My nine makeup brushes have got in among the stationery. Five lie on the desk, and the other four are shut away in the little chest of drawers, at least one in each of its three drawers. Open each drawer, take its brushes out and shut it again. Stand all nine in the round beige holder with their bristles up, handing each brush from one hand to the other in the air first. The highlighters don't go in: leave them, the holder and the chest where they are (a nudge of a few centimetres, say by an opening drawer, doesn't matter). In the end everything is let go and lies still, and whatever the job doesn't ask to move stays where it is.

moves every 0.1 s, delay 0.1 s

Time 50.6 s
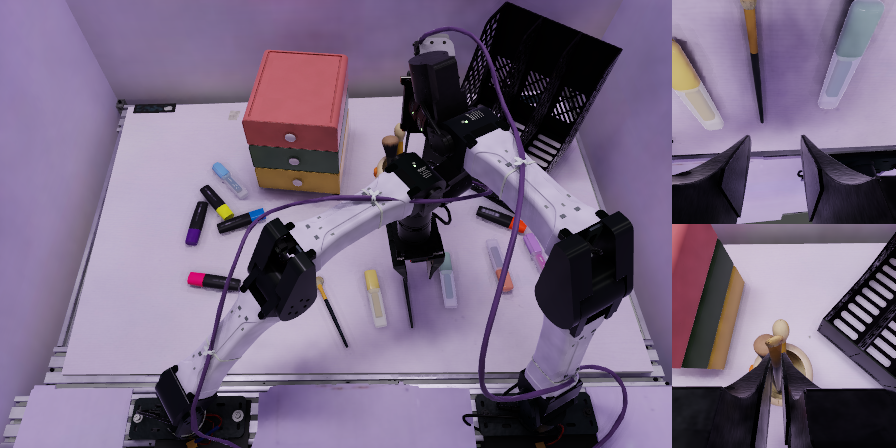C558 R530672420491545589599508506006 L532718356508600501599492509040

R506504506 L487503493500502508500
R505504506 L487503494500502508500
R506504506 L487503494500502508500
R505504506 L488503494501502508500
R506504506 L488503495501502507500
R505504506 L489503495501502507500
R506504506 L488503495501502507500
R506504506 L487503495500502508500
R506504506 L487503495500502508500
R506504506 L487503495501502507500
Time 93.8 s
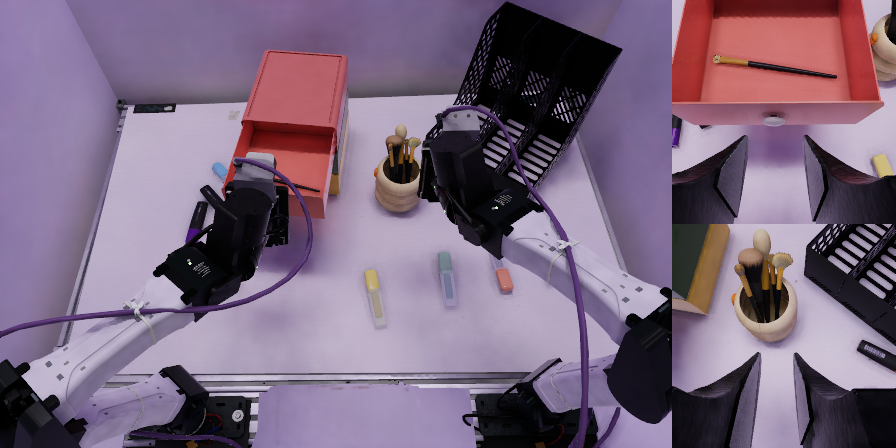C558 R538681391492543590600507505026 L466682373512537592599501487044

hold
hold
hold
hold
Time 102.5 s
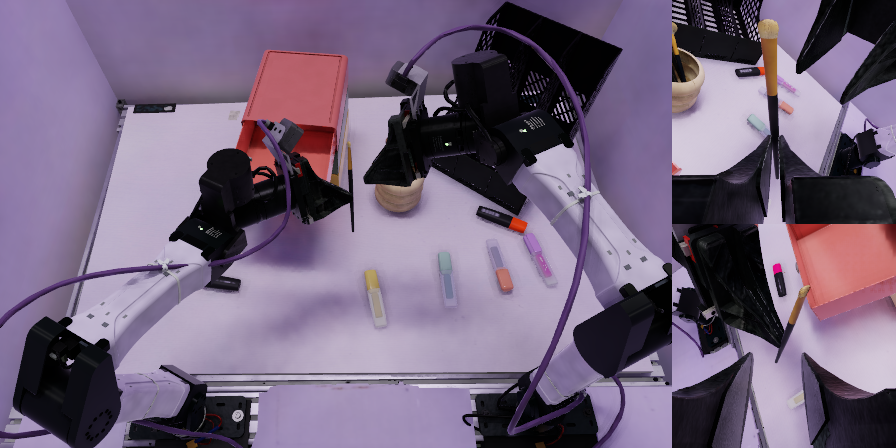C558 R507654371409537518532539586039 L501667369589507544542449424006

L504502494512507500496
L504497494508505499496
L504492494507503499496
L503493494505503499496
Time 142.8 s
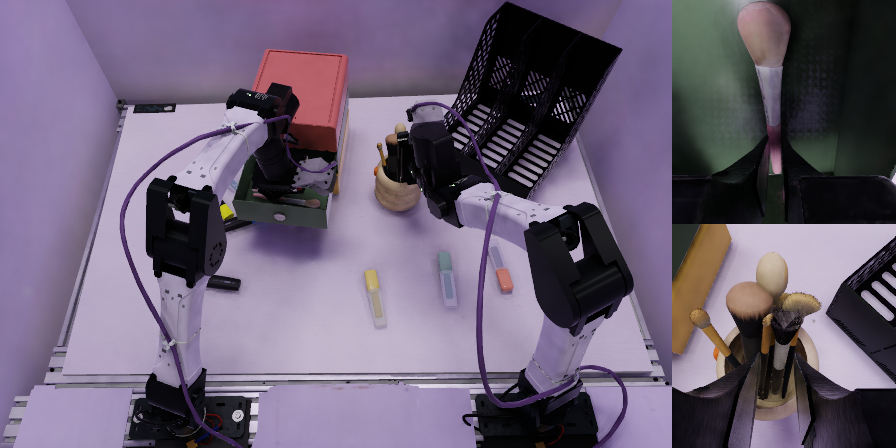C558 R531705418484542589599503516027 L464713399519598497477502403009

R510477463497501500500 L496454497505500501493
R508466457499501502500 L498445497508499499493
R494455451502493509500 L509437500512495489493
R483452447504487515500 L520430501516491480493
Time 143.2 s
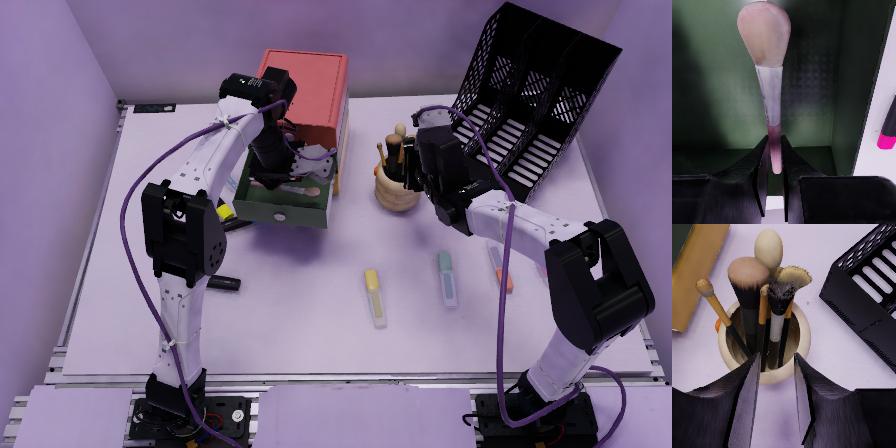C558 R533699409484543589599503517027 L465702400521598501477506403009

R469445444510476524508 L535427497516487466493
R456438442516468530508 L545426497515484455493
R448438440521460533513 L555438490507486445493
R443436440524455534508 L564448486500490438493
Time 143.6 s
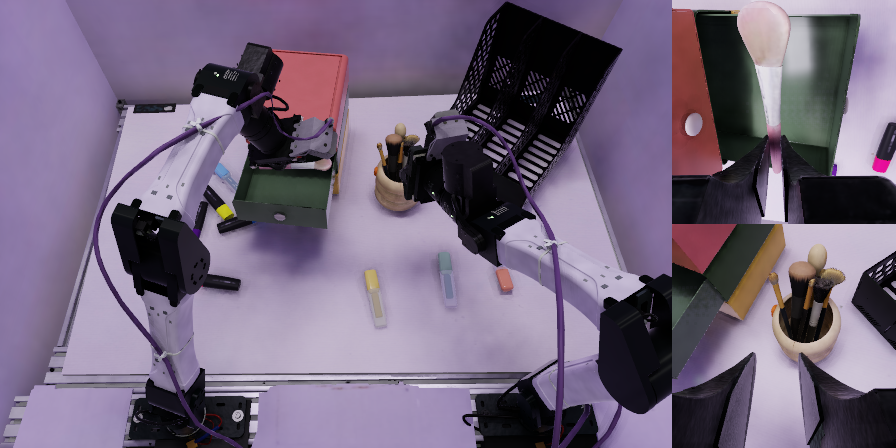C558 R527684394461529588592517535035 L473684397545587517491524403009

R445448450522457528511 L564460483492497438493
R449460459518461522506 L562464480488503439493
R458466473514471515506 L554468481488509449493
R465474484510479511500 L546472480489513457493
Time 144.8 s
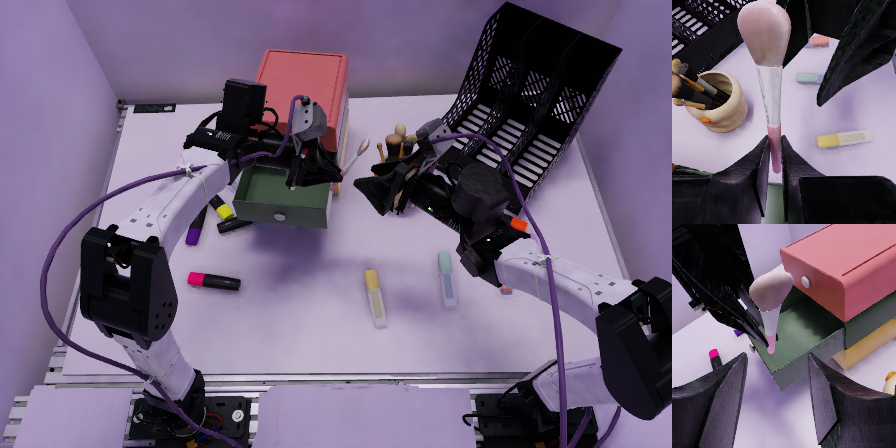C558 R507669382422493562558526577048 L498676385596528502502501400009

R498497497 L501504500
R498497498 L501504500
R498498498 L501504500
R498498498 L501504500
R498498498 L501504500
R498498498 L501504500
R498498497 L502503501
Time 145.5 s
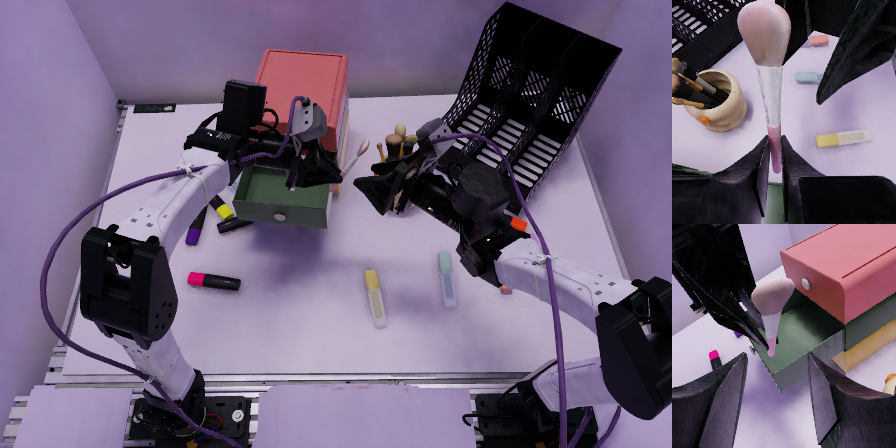C558 R507669382422492562558526577048 L498676385596529502502500400009

R498498498 L502501501
R498498498 L502501501
R498498498
R498498498
R498498498 L501501501
R498498498
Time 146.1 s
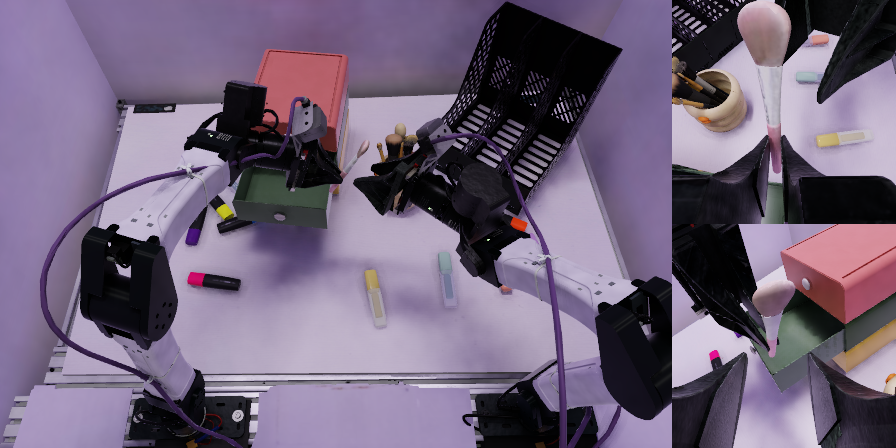C558 R507669382422492562558526577048 L498676385596528502502500400009

R499498498
R499498499 L501501501
R500498499 L501501501
R500498500 L501501501
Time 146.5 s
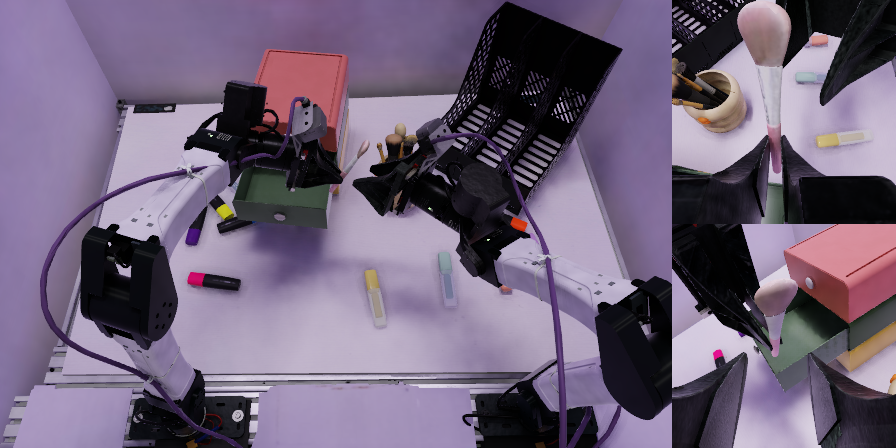C558 R507669381421492561557527578048 L499677385596528501501500400009

R500498500
R500498500
R500498500
hold
R500498500
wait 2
R498499503499501499500
R496500506498502498500
R493498511498502498500
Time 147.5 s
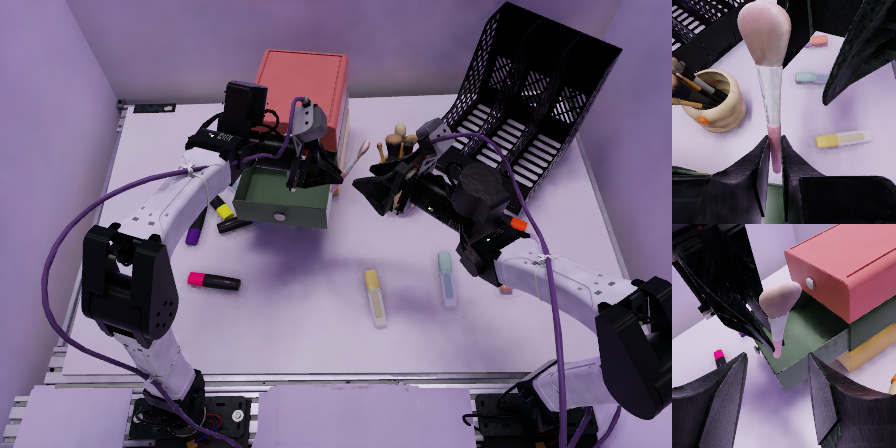C558 R506668381421492561557527578048 L499677385596528501501499400009

R491501515497503497500
R490504516497503497500
R490504515497503497500
R492504511497502498500
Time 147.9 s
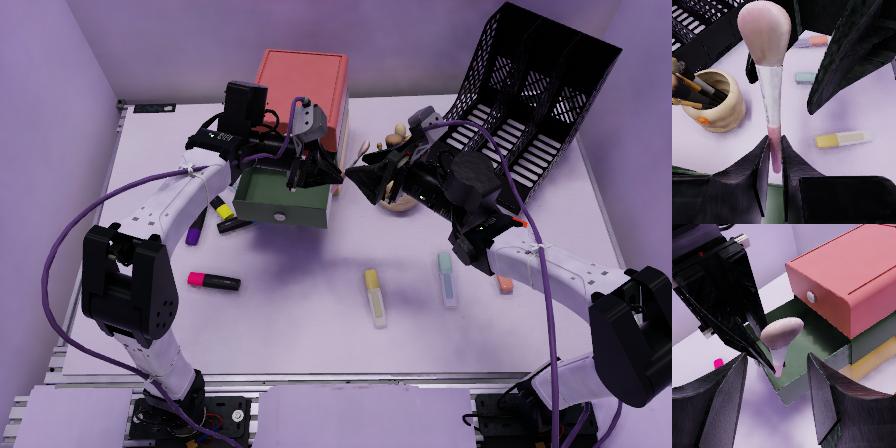C558 R503666385421491561557527578048 L499677385596528501501499400009

R494504509498502498500
R498505506498502498500
R499507504498502498500
R500506502498502498460
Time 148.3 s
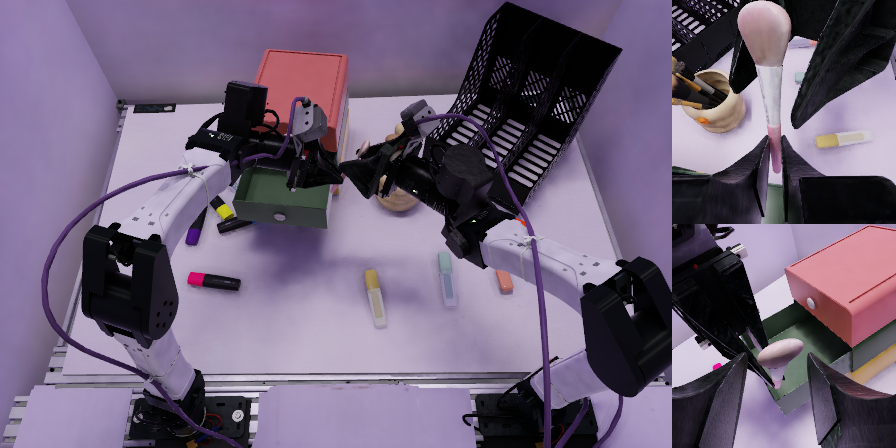C558 R501665387421491561557527578049 L499677385596528501501499400009

R500505501498501498460
R500505501498501498462
R500504501499500498484
R500504501499500498485
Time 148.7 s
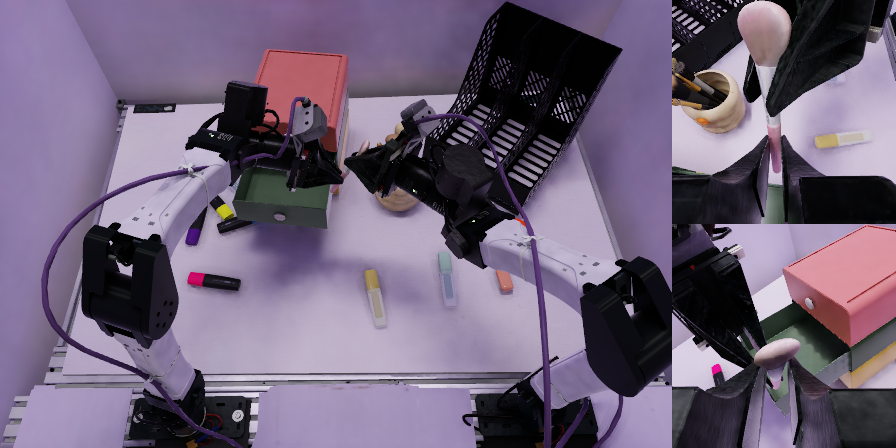C558 R501665387422492562558527577016 L499677385596528501501499400009

R500504501499500498485
R500504501 L500500500500499500524
R500504501 L500500500500499500524
R500504501 L500500500500499500522
R500504500
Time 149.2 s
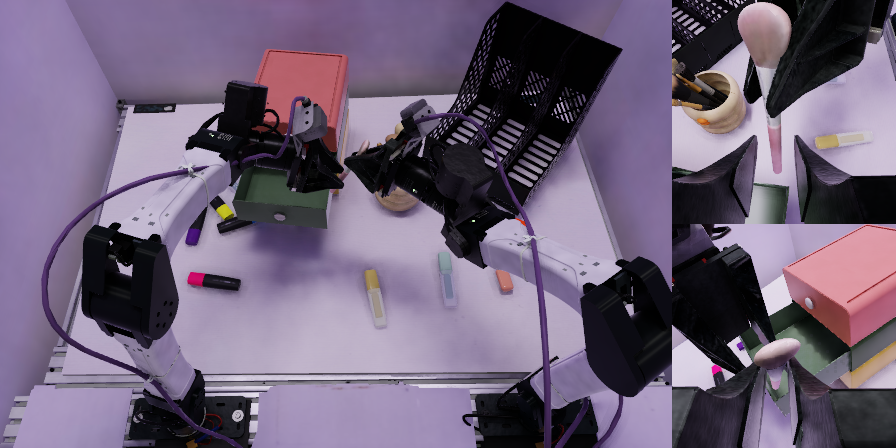C558 R501665387422492562558528577016 L499677385596528501501500400030

R500504500
R500503500
L499502499
R509507507496507496490 L492501497500500502500
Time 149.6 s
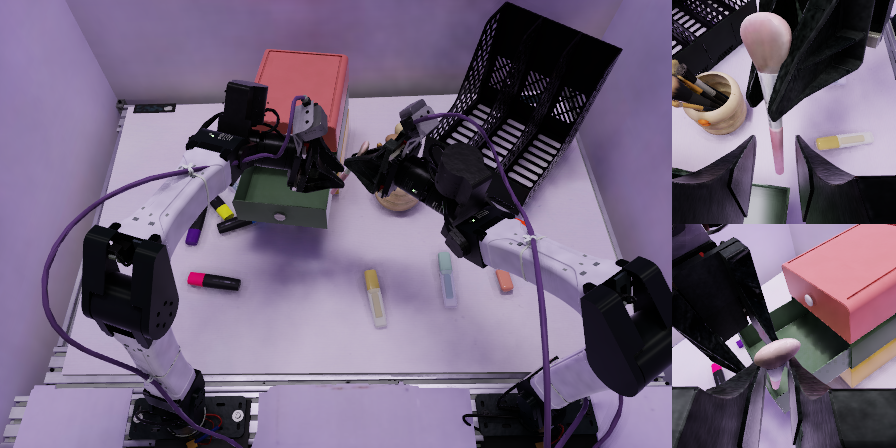C558 R501666387422493562558528577016 L499676385596527501501500400032

R518513513492514492490 L486500496
R534517523487524485490 L473504497498494508500
R548517530484532480490 L463505498497488512500
R562512538482539473490 L450506501496475519500
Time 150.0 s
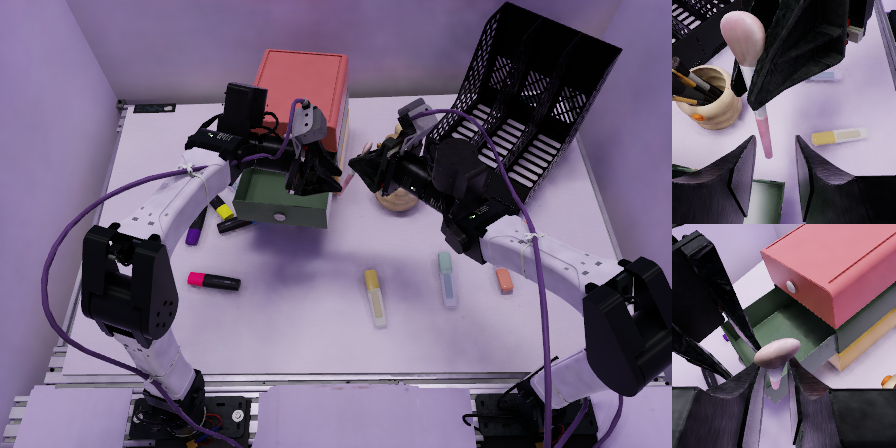C558 R504670391428505569568529568016 L497678384595530501502497400032

R572510542480544468490 L443507502496465524500
R569507544483542469490 L442508501498452525509
R564516546484539470490 L443510503499441523509
R549534539486529475490 L445512504502433516511
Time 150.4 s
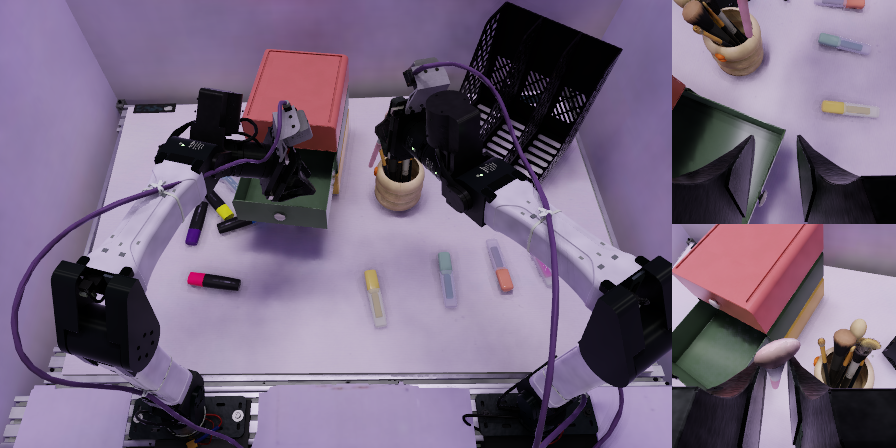C558 R517663404459526588591519537016 L483678383583548528532499405037

R537537534489522481490 L449509508508430508505
R524536524494513488490 L454512508513430497507
R515529519499508494490 L455513509518430488500
R511521512501504497490 L464519511520438483500
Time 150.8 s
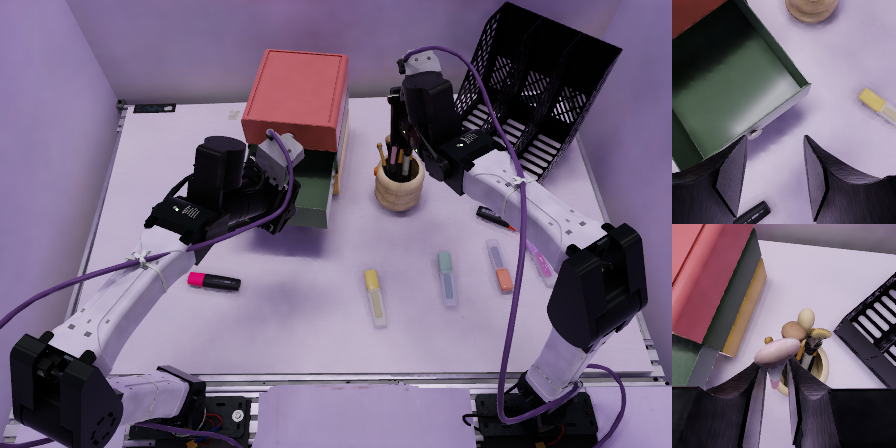C558 R524674414481541589598505518016 L472686377550554567577508436046

R509517509501503499490 L471520513522446479500
R509513507501503499490 L479520517519459482500
R508510506501503499490 L484520517515469486500
R506505505501502500490 L489510517511479491500
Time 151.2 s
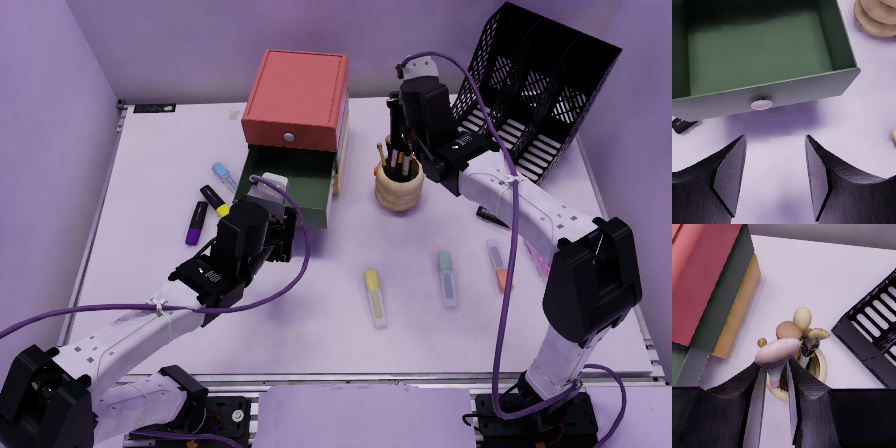C558 R524677416482541589598504517016 L468700375523542588596504473048

R504502504501502501490 L493507516506487496500
R504502504 L493500512505492498500
R504502504 L493497509504494499500
R505502504 L494495506503496500500
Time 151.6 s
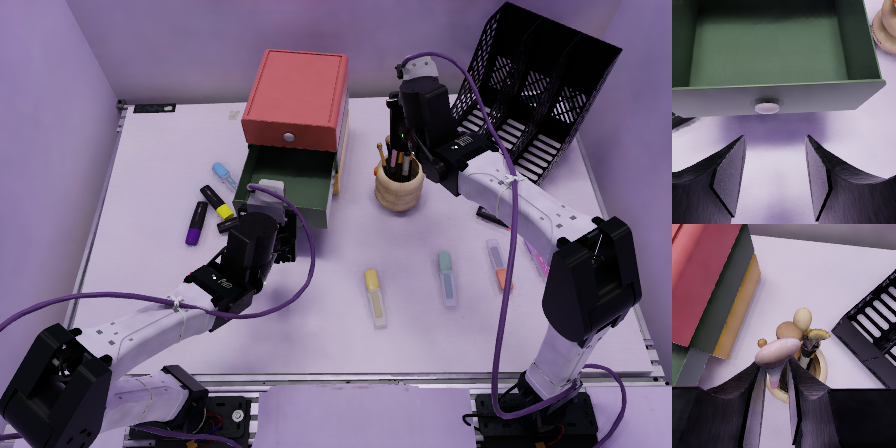C558 R524677416482541589598504517016 L467704377516538591598500482048

R505501503 L496497504502497500500
R505501503 L496498504501497501500
R505501503 L495498504501497501500
R505502503 L495498504501497501500
R505502503 L495498504501497501500
R505501503 L495498504501497501500
R505502503 L495498504501497501500
R505502503 L495498504501497501500
R505502503 L495498504501497501500
R505502503 L496497503501497501500
R505502503 L497497503
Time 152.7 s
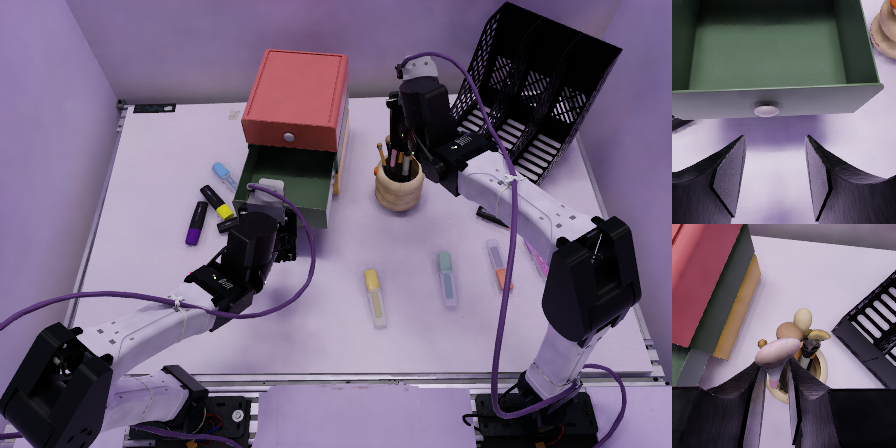C558 R524677416482541589598504517016 L468704377516538591598500482048

R505502503 L497496503
R504502502 L497496503
R503503501 L497496503
R502504500 L498496503
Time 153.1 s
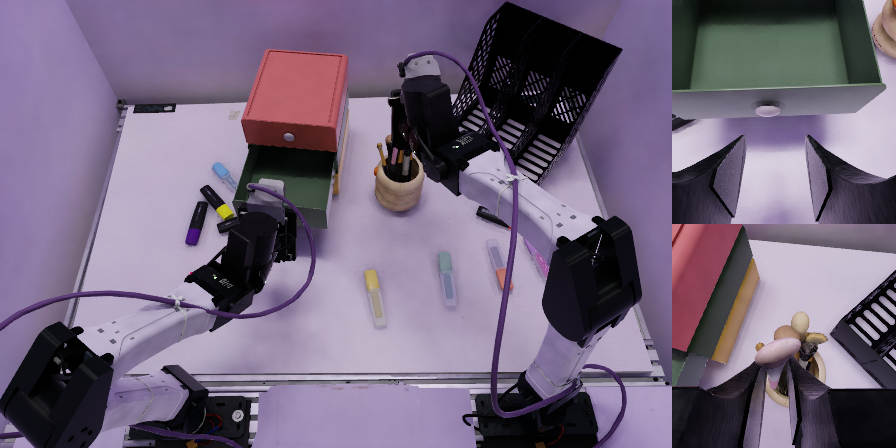C558 R525677417483540590598505517016 L467704378516538591599500483048

R501503500 L498496503
R501503499 L498496502
R502504499 L498496503
R502504499 L498496503
R502504499 L497496503
R502503499 L498495503
R501502499 L498495503
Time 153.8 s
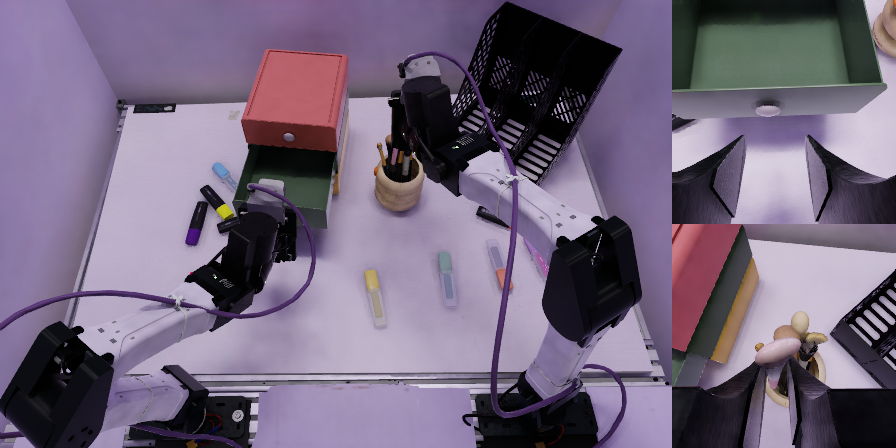C558 R525677417483540590598505517016 L467704378516538591599500483048

R501502499 L498495502
R501502500 L498496503
R501502500 L498495503
R501502500 L498495503
R501502500 L498495503
R501502500 L497495503
R501502499 L498495503
R501502500 L498496502
R501502500 L499496502
L499496502
L499496502
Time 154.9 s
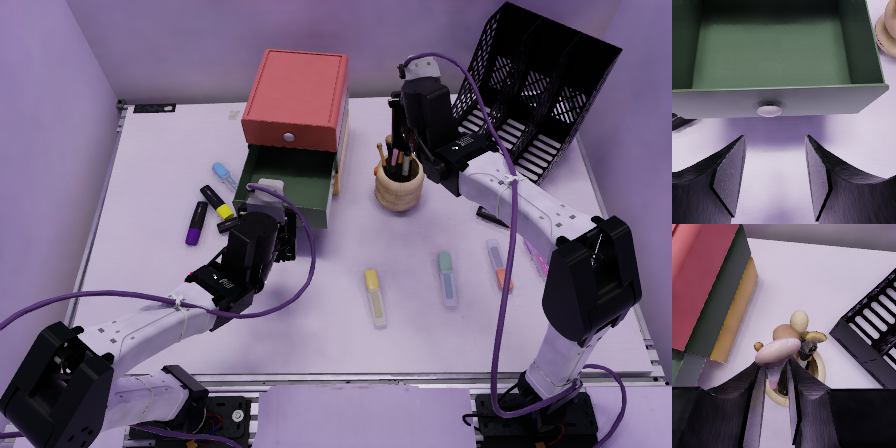C558 R525678417483540590599505516016 L467704378515538591599501484048

R500504502502500501490 L501492507503500499500
R499508503503501502490 L502489512504500498500
R499520504503501502490 L505488520505501498500
R498527504503501502490 L508486527506502497500
R493533502503501503490 L510485535506503498500
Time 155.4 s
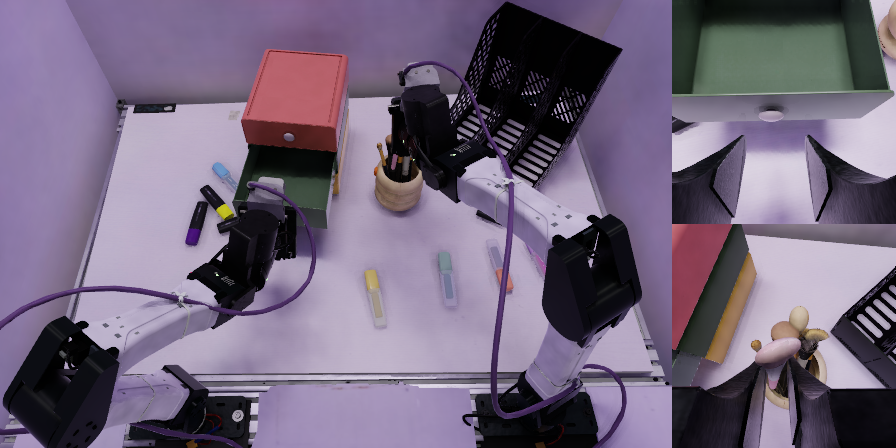C558 R525683417483540590599505516016 L467704380514538592599501485048

R490536500502501503490 L511486540505503498500
R488532499502501503490 L512487547505504498500
R487527499503500503490 L512487552504504498500
R487522499503499502490 L512487556505503499500
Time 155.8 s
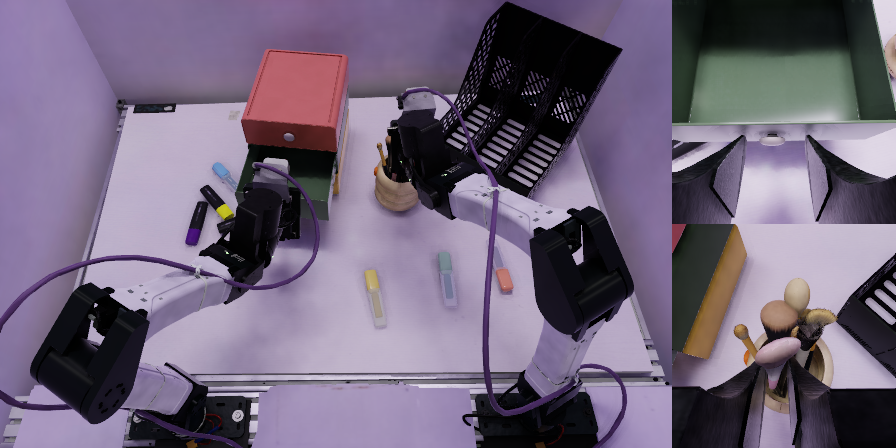C558 R526697417486541590599505514016 L468705391513538592599501485048

R488521498503499502490 L512486557505503499500
R491518498501499501490 L511487554504503499500
R493515497 L510489551503503499500
R493507497 L508490543503503500500
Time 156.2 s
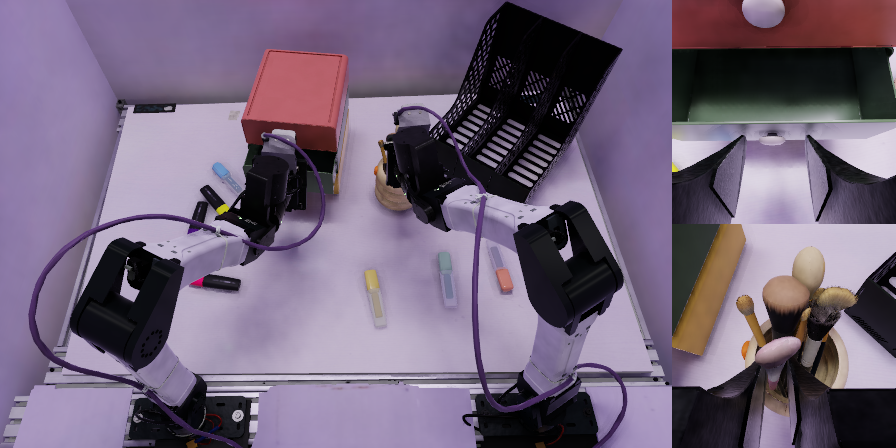C558 R524704417485540590599505514015 L471705407513538592599501485048

R493505496 L506491536502502500500
R494504496499498499519 L505491527
R494503497499498499519 L504491522
R494503497499498499518 L503491516502502500500
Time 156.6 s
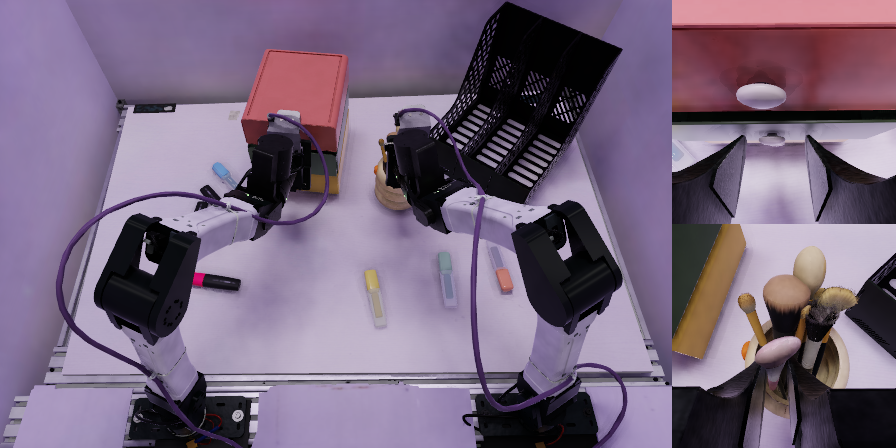C558 R524705417485539591599506513023 L472705417513538592599500486048

R494503496 L502491513503502500500
R496499491498498499500 L501492509503502500500
R497496487 L501491509503502500500
R500492478497499498500 L501492508503501500500
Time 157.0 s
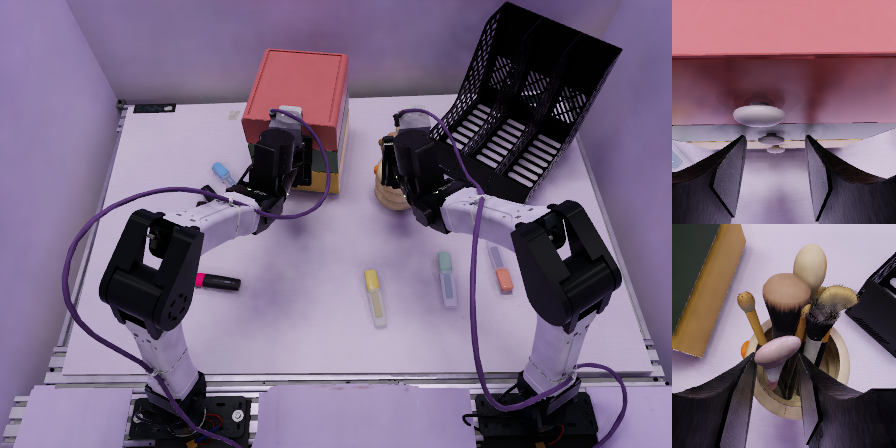C558 R524705417485539591599506513033 L473705419513538591599501485048

R502487470496499498500 L501492507503501499500
R505474458497500498500 L499486501505500498500
R507464450498500499500 L497481495508500498500
R511459444 L496486487509499497500
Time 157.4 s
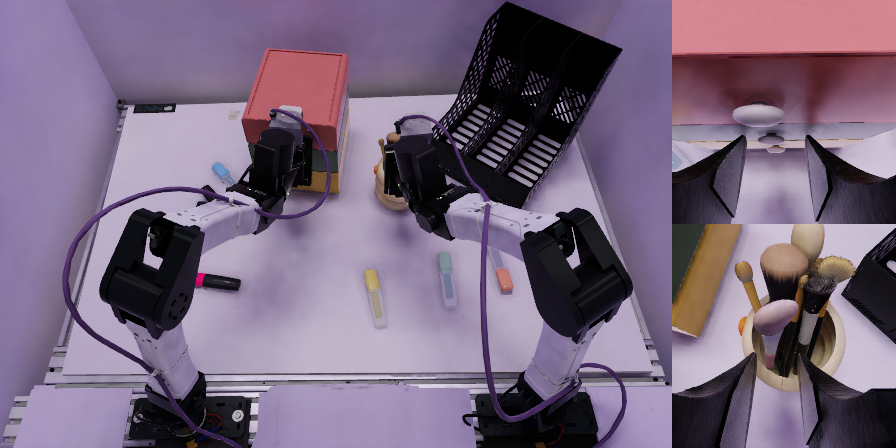C558 R526704410486543589599504513033 L473705419513538591599501485048

R514459442498500498500 L496491480511499496500
R514459449498499499500 L496508477509499497500
R512461457498499499500 L498523478507500497500
R508466471499499500500 L502532489505501498500
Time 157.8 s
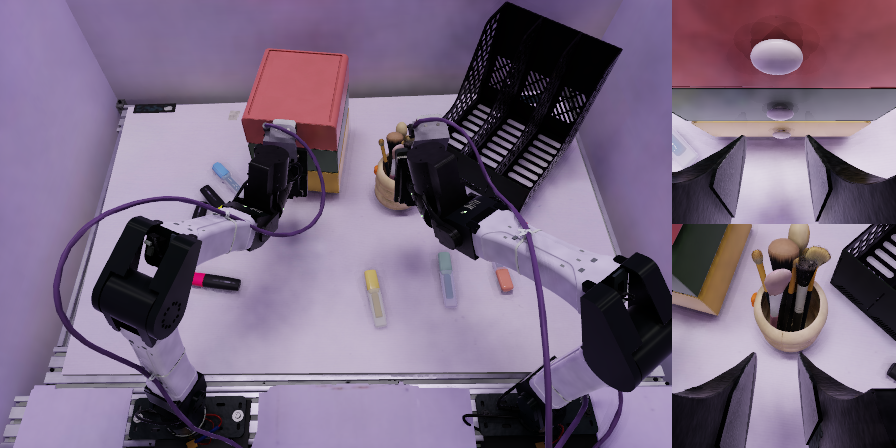C558 R529690396485540590599505514033 L470709414512535593599500487048

R503469482500499500500 L504536500503502499500
R499477490 L506527515502502499500
R497480493 L507517522502503500500
R497487493 L507504523502503499500
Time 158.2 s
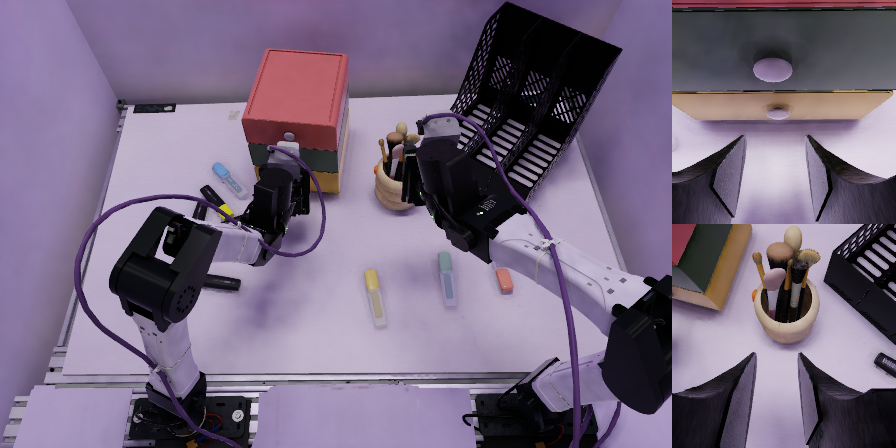C558 R531684392485541590599505514033 L471722413513536592599501486048

R497490494501498500500 L508492526503503499500
R497489494 L505488521503502499500
R497489495 L502492515
R497489494 L501497507
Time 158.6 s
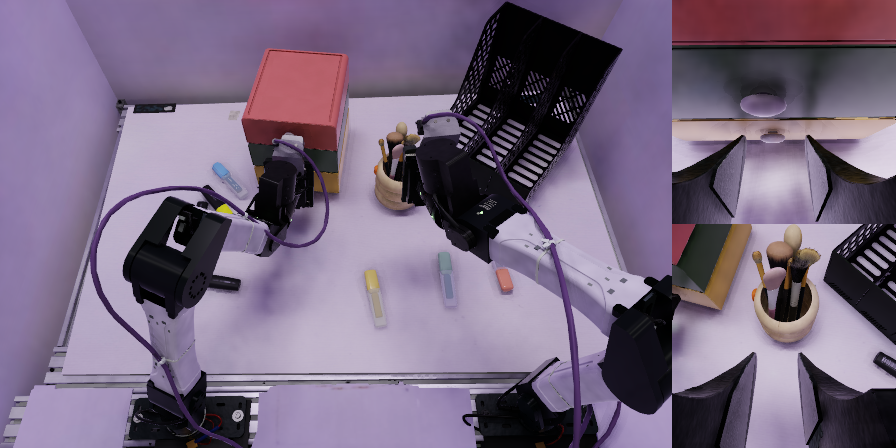C558 R531684392485541590599505514033 L473722419513534593599500486048

R497489494 L500500504
R497489494 L500499504
R497489495 L500498504
R497489494 L500500501
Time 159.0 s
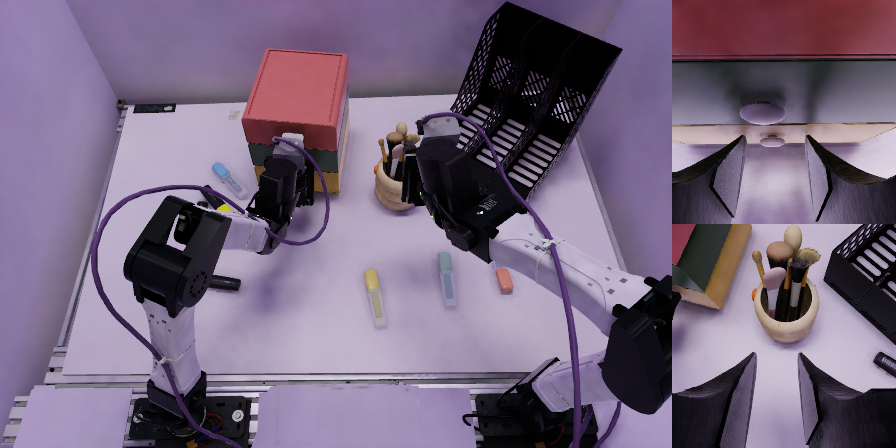C558 R531684392485541590599505514033 L473722419514535593599500486048

R497489495 L499501499501500500500
R498490495
R498490495
R498490495
R498490495
R498490496
R498490496
R498491496
R499492497
R499493497
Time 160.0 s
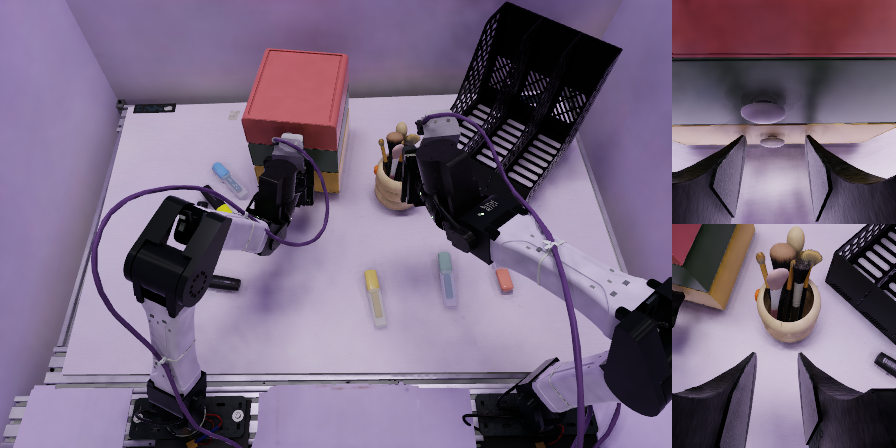C558 R530683391484541590599505515033 L473721419514534593599500486048

R499493497
R499493497
R499493498 L499502500
R499493498
R499493498
R499493498
R499493498
R499493498
R499493498
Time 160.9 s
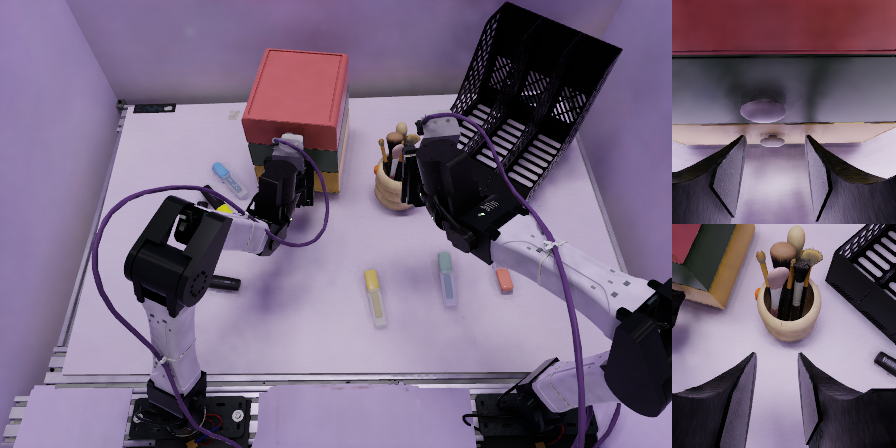C558 R530682391484541590599505515033 L473722419514533593599500485048

R499496499
hold
hold
hold
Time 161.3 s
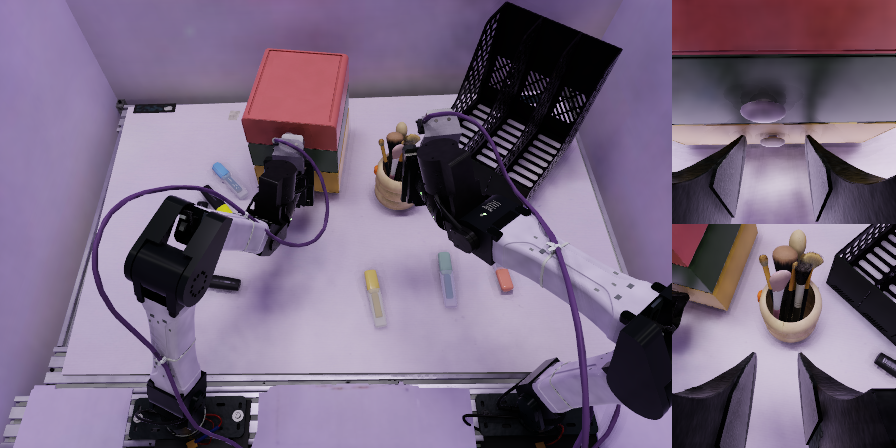C558 R530681390484540590599506515033 L473722419514533593599500485048

L500500500499500500460
L500501500499500501460
L500500500499500500464
L501500500499500500481
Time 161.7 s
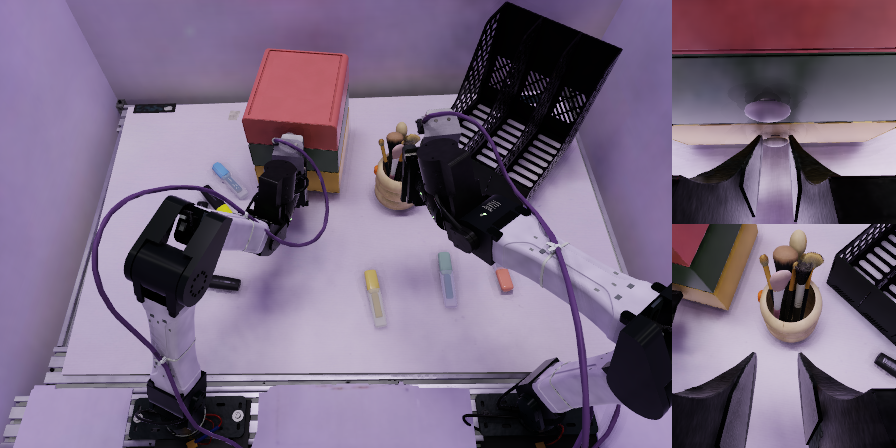C558 R530681390484540590599506515033 L472722419513534593599500486021

L501500499499500500481
L501500500499500500481
L499497495501500499490
L497494491502499499490
L495494480503498498490
L493493469502497498490
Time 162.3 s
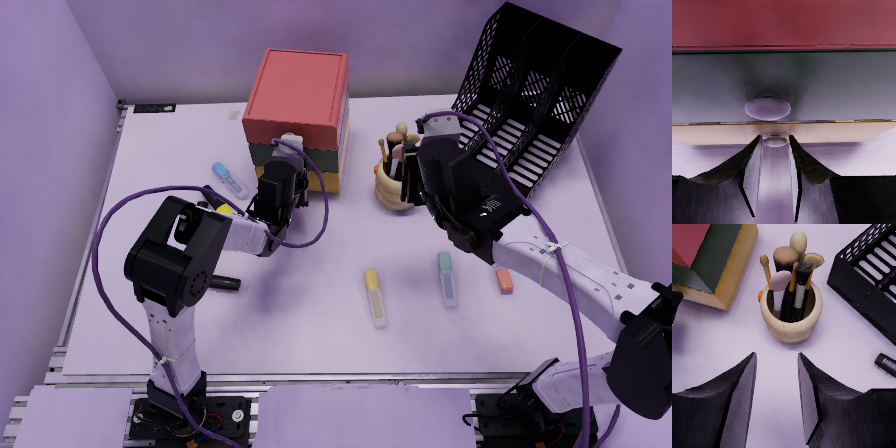C558 R530681390484540590599506515033 L472722419514533593599500485021

L491494456501497498490
L488495451501496498490
L487496448500495499490
L487497449500494499490
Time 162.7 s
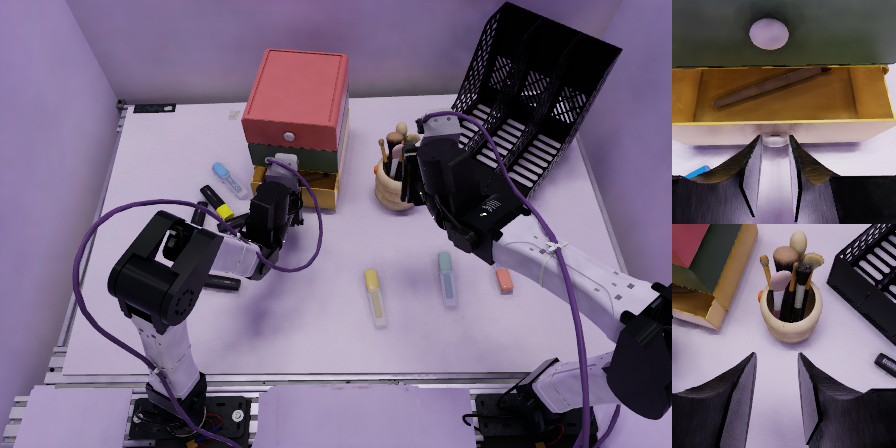C558 R530681390484540590599506515033 L470722406515532593599500484021

L487498450500494499490
L486499450500495499490
L487500456499495499490
L488502462499496500490
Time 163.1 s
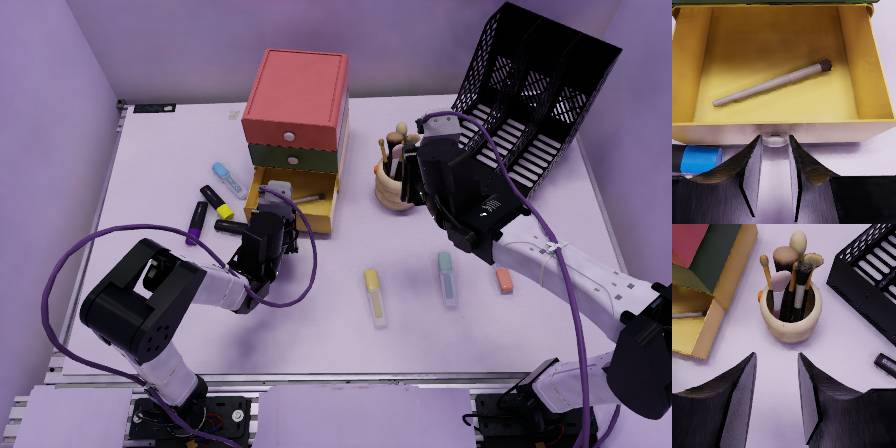C558 R530681390484540590599505515033 L468722391515533593599500485021

L491502474499496500490
L493502481498497500490
L494502489498497500490
L495502492499497500490
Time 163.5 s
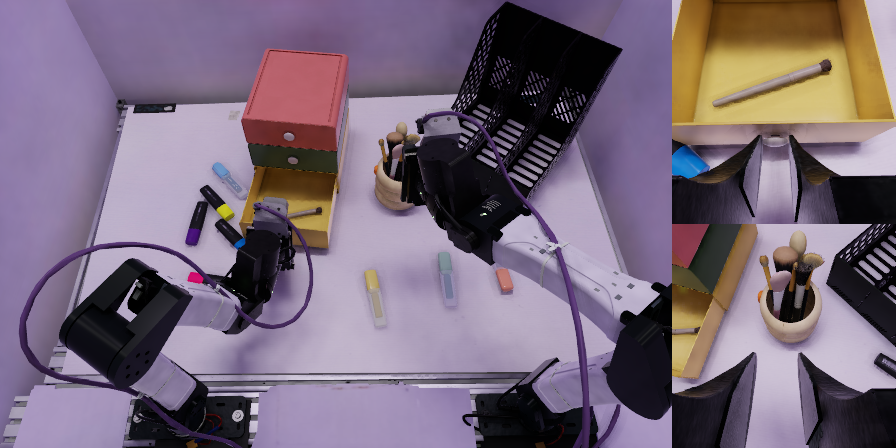C558 R530681390484540590599505515033 L467722383515533593599500485021

L496502495499497500524
L497501496499498501524
L497501496499498501523
L499500496
